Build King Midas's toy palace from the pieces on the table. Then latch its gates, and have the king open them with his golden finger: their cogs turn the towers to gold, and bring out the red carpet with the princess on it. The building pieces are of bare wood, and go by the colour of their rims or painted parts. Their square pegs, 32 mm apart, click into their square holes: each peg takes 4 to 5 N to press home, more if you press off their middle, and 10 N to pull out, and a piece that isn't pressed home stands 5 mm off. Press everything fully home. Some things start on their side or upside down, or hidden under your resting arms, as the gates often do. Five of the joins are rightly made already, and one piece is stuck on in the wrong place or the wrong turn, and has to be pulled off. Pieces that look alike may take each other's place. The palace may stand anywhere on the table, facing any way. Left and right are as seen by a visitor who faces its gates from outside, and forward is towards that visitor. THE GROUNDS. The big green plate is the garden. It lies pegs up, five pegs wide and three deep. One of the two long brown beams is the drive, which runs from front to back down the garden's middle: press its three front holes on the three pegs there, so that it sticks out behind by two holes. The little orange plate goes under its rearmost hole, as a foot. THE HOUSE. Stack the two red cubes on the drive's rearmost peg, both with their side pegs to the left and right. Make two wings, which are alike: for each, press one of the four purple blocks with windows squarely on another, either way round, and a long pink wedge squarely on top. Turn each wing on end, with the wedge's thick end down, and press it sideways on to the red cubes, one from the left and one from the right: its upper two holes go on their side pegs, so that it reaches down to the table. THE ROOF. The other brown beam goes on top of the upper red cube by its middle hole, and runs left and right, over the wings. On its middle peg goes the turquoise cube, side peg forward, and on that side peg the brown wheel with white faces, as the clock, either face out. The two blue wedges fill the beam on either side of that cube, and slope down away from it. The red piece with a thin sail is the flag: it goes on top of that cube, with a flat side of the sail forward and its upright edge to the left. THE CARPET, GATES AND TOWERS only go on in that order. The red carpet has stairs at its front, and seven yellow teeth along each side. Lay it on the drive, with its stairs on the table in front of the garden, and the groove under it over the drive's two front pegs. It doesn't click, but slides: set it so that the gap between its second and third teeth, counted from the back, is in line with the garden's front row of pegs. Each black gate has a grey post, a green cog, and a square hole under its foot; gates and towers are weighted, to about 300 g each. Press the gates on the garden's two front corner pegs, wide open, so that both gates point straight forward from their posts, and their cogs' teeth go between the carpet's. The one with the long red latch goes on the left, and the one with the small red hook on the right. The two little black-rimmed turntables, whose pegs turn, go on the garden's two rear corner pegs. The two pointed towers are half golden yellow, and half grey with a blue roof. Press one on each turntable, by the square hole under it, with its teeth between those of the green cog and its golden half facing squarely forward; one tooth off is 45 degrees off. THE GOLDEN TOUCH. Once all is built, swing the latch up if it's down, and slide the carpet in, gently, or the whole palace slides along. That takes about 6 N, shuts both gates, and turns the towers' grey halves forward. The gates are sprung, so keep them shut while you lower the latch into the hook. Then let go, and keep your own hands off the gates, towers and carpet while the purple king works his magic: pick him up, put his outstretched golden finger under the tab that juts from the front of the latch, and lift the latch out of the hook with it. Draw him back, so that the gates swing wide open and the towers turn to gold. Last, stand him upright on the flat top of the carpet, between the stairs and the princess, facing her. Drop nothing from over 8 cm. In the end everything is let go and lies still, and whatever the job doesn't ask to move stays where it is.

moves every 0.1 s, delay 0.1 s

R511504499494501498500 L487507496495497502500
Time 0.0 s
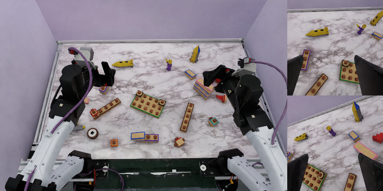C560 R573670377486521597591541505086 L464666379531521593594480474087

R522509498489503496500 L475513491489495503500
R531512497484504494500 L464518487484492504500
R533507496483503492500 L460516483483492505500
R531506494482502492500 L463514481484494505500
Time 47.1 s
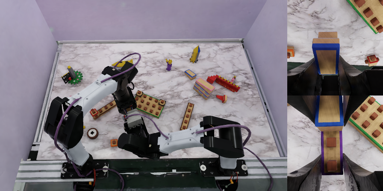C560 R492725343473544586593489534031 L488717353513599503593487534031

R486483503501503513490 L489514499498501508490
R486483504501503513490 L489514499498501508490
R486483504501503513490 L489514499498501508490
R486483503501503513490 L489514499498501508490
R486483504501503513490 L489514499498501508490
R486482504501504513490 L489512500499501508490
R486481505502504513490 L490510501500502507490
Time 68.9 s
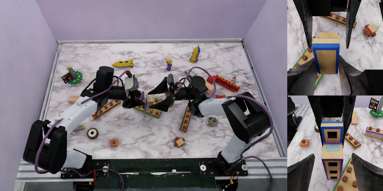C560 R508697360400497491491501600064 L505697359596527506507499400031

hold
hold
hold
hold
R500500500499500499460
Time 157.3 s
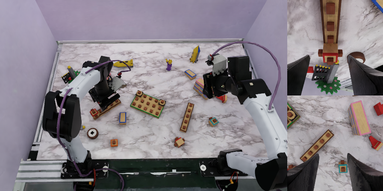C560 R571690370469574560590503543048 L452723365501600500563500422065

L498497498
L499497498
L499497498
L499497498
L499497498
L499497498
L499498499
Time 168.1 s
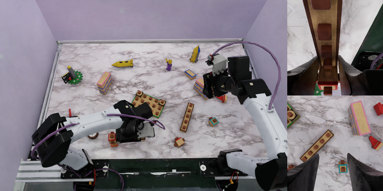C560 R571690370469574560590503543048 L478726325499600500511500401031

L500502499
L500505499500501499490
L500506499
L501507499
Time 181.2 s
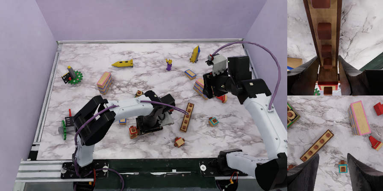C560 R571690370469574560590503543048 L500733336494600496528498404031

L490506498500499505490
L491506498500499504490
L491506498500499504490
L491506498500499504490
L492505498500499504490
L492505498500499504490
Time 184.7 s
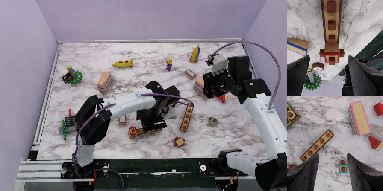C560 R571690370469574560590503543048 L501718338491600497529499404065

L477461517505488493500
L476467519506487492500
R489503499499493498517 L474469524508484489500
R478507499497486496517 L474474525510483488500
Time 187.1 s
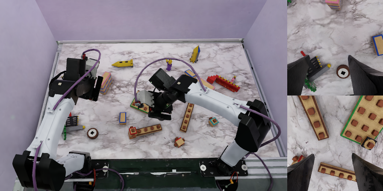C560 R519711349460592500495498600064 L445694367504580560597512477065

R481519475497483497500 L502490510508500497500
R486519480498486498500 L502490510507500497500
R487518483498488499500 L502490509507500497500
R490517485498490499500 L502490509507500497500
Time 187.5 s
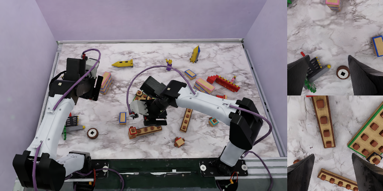C560 R513716344464593494481499598064 L445694368505579561597512477065

R495521486497493498500 L502490509507500497500
R499521489497495498500 L502490509507500497500
R500520490497496499500 L502490509507500497500
R499518491497496499500 L502491508507500497500
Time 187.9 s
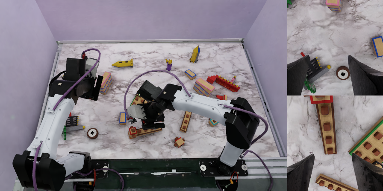C560 R512720342465593492476499597064 L445693368505579562597512477065

R499515491497496499500 L502493506505500498500
R499514491497497499500 L501496504503500499500
R500515490497497499500 L501498502
R501516489497497499500
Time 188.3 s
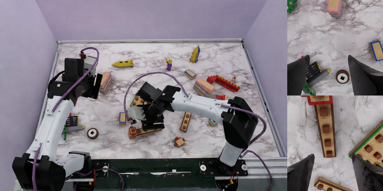C560 R512722342465593492475498597064 L445691370506575565597511478065

R501515489497497499500
R500512490497497499500
R500509491497497499500
R500508491497497499500
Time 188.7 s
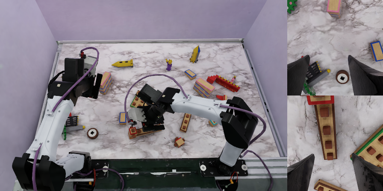C560 R512725342465593492475498597064 L445691370506575565597511478065

R501507490497497499500
R501507490497497499500
R502507490497497498500
R502507490496497498500
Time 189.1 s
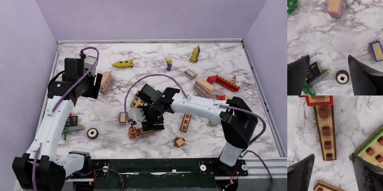C560 R511725342464593493475498597064 L445691370506575566597511478065

R502507490496497498500
R502507490496497498500
R502506490497497499500
R502506490497498499500
R502506491497498498500
R501505492497498499500
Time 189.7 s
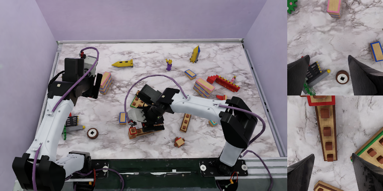C560 R512725342465593492474499597064 L445691370506575566597511478065

R501504493498498499500
R501504493498498499500
R501504493498498499500
R501503493498498499500
R501504493498498499500
R501503494
R502504494
R502503495
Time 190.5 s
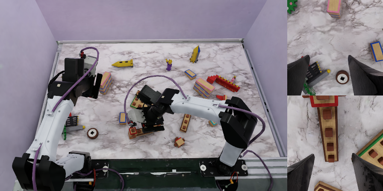C560 R511726341465593491473499596064 L445691370506575566597511478065

R502503495
R502504495
R502504495
R502504495
R501511495
R500517494499498499500
R499517495
R498516497
R497512500
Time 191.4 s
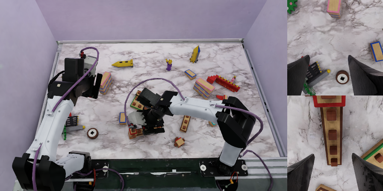C560 R512730340466594489472501596064 L445691370506575566597511478065

R497511501
R498508500
R499508500
R499508500
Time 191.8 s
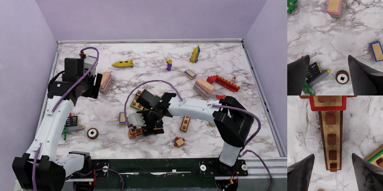C560 R512732340466593490472500596064 L445691370506575566597511478065

R500510499
R500511499
R500508499
R499505500
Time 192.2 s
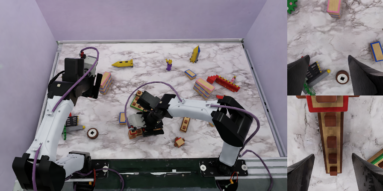C560 R512735340466593490472500596064 L445691370506575566597511478065

R499502500
hold
hold
hold
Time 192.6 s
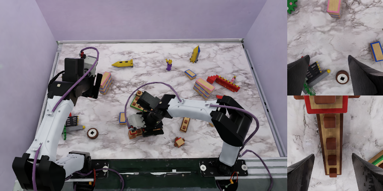C560 R512736340466593490472500596064 L445691370506575566597511478065

hold
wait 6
R499500500500500500460
R500500500500500500460
R500500500500500500460
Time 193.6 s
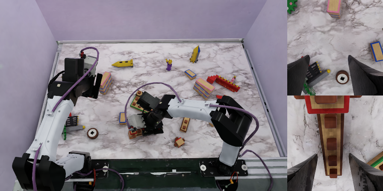C560 R512736340466593490472500596042 L445691370506575566597511478065

R500499500500500500469
R500499500500500500469
R500499500500500500469
hold
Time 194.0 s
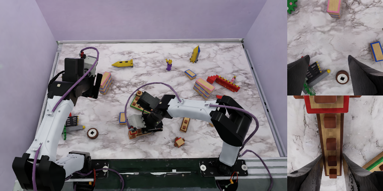C560 R512736340466593490472500596031 L445691370506575566597511478065

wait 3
R499489500
R498479500
R498461503499505499490
R496443508499510498490
R495439513499517498490
R500445514497523495490
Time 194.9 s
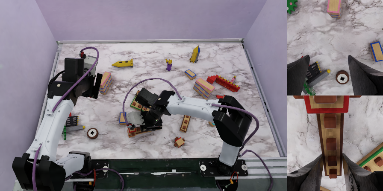C560 R510728341466594489474502597031 L445691370506575566597511478065

R508459513496528492490
R512469513495530490490
R513479515495532489490
R513484517495533489490
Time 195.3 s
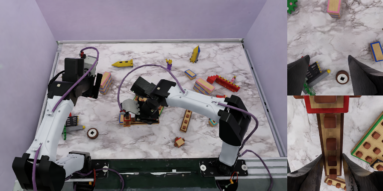C560 R507715343467594493493506600031 L445691370506575566597511478065

R511485518496534490490
R509485519498534491490
R508486519499534492490
R508488520499534492490
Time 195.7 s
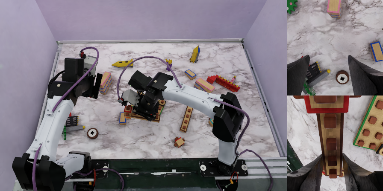C560 R508713347473596496521510597031 L445691370506575566597511478065

R508490520499534493490
R507492521500534493490
R507493521501534493490
R506492522501534493490
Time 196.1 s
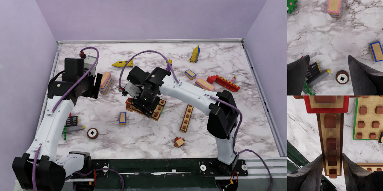C560 R508712351479598500547511587031 L445691370506575566597511478065

R506492522502534494490
R507492523502535494490
R508492523503535494490
R507492523503535494490
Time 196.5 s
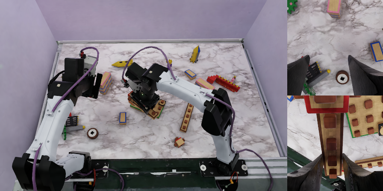C560 R507712355483599504570509571031 L446691370506575566597511478065

R507493523504534495490
R508493523504534495490
R508493523504534495490
R508492524505535495490
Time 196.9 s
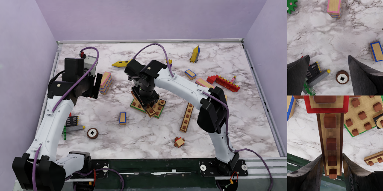C560 R506712359488599507587507549031 L446691370506575566597511478065

R508493524506535495490
R509494524506535494490
R510494524506535495490
R510495525507535495490
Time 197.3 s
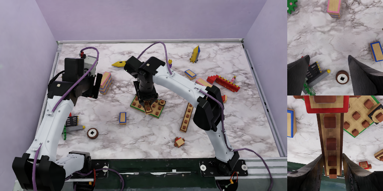C560 R505712363493599511597504523031 L446691370506575566597511478065

R511495525507535495490
R511495526508535495490
R510497526509534495490
R512500526509534495490
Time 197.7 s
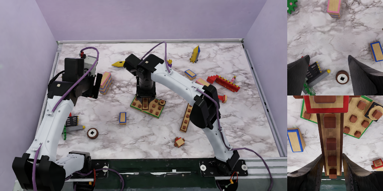C560 R505713368499599514600502495031 L446691370506575566597511478065

R512509525509532495490
R512514525508528495490
R512516523508523496490
R512518519507517496490
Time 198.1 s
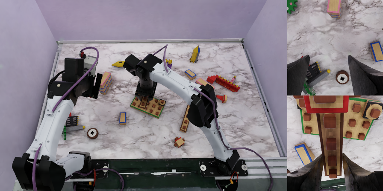C560 R505716371505599516596500471031 L446691370506575566597511478065

R512518516506512496490
R510513516507508497490
R509508517508506497490
R509504516507506497490
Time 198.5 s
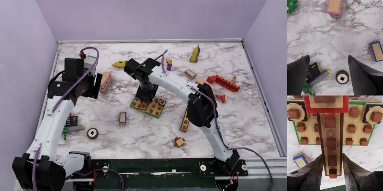C560 R506723371508598515593498464031 L446691370506575566597511478065

R509501516507505498490
R510502515507505497490
R512505513506505497490
R512502513507505497490
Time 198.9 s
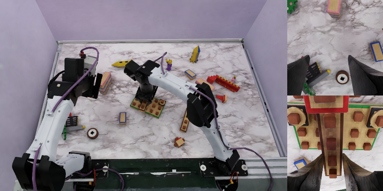C560 R505726372507598516593499463031 L446691370506575566597511478065

R511498514507505497490
R510493515507505498490
R509490515507504498490
R510490515507504498490
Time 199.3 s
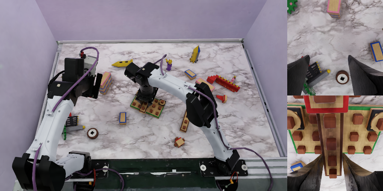C560 R506729371508598516593498463031 L446691370506575566597511478065

R510490514507504498490
R510490514507504497490
R511490514507504497490
R511490513507504497490
R511490514507504497490
R511490514507504497490
R511490513506504497490
R511490513506504497490
R511490513507504498490
R510490514507504498490
R510490514507504498490
R510488514507504498490
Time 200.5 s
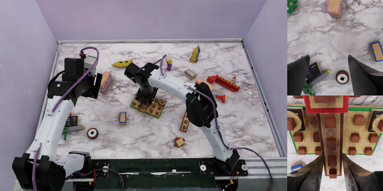C560 R506729372508598516593499463031 L446691370506575566597511478065

R511488514507504498490
R511488513506504497490
R511488513506504497490
R511488513507504497490
R510488514507504498490
R510488514507504498490
R510488514507504498490
R510488514507504498490
R510488513507504498490
R510488512506504498490
R507488510505503499490
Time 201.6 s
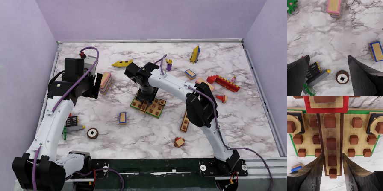C560 R507729373510598518592498462031 L446691370506575566597511478065

R505489507504502499490
R504488506504502500490
R503488506504502500490
R503488506504502500490
R503489505504502500490
R503488505504502500490
R503488505503501500490
R503488505503501500490
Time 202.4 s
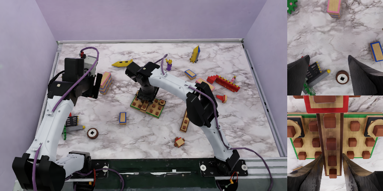C560 R507729374511598519592498461031 L446691370506575566597511478065

R503488505503501500490
R503488505503501500490
R503488505503501500490
R503489505503501500490
R503489505503501500490
R503489504503501500490
R502489503
R501489502
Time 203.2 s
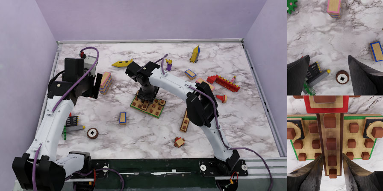C560 R508729375511597520592497460031 L446691370506575566597511478065

R501489502
R501489502
R501489502
R501489502
R501490502
R500493501
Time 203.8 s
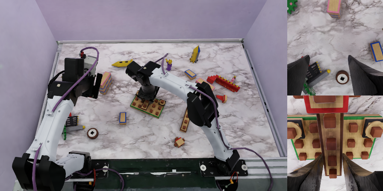C560 R508728375511597521592498460031 L446691370506575566597511478065

R500497501
hold
R501502500
R500502500
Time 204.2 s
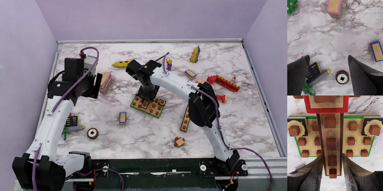C560 R508726375510597522591499460031 L446691370506575566597511478065

R501503500
R501503500
R500503500
R500503500
R502505501
R504507502500501501490
R505508502
R504511502501502502490
R501514501
R498514500
R497513501
